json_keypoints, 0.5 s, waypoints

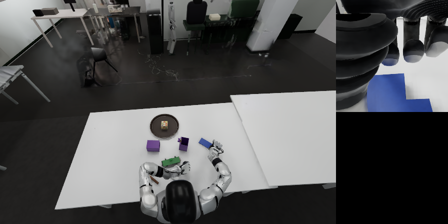R 397 -320 35, 26 13 -96, -75 65 -12, 62, tips -12 -65 134, -12 -142 130, 4 -79 86, 19 -84 84, 33 -87 74. L 251 -76 23, 53 7 -84, 6 -100 -4, 25, tips -12 77 134, -13 116 134, -1 79 85, 14 83 83, 28 83 77. Camera -73 42 1062, 64 -2 -77, -6 -100 -2
{"right": {"points": [365.7, -334.8, 150.1, 428.1, -346.3, 40.3, 366.4, -293.2, 30.3], "thumb": [-12.0, -65.2, 134.4], "index": [-12.4, -141.9, 130.4], "middle": [3.8, -79.4, 85.9], "ring": [18.6, -83.6, 83.7], "little": [33.3, -87.4, 73.7]}, "left": {"points": [187.2, -84.2, 124.6, 252.5, -98.5, 22.4, 249.6, -53.4, 24.3], "thumb": [-11.7, 77.2, 134.3], "index": [-13.5, 115.5, 133.8], "middle": [-1.0, 79.2, 85.1], "ring": [13.9, 82.6, 83.2], "little": [28.3, 82.8, 76.7]}}

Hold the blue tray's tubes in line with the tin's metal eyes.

{"right": {"points": [365.4, -334.4, 149.4, 429.5, -346.8, 40.0, 365.0, -291.2, 29.5], "thumb": [-11.8, -65.7, 134.4], "index": [-12.2, -141.3, 130.5], "middle": [3.8, -79.4, 86.0], "ring": [18.6, -83.6, 83.9]}, "left": {"points": [172.2, -83.3, 149.6, 237.6, -100.2, 47.3, 234.5, -49.8, 49.5], "thumb": [-11.5, 77.6, 134.1], "index": [-13.4, 115.1, 133.7]}}
